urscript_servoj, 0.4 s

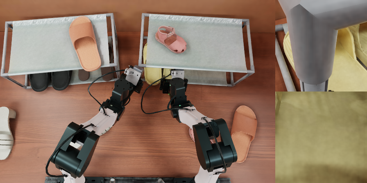R joints 14 118 55 27 11 10, 494 -160 36, 81 0 -58, -3 -100 -4, 79. L joints -27 116 59 39 2 1, 492 -1 125, 83 -46 -31, -48 -88 0, 12. Camera 152 6 969, 28 0 -96, 1 -100 0
servoj([0.2490, 2.0588, 0.9607, 0.4654, 0.2005, 0.1798]) # right
rq_move(38) # right
servoj([-0.4732, 2.0248, 1.0383, 0.6721, 0.0356, 0.0245]) # left
rq_move(223) # left

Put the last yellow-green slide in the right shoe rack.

servoj([0.2505, 2.0575, 0.9405, 0.4798, 0.2311, 0.1701]) # right
rq_move(79) # right
rq_move(255) # left
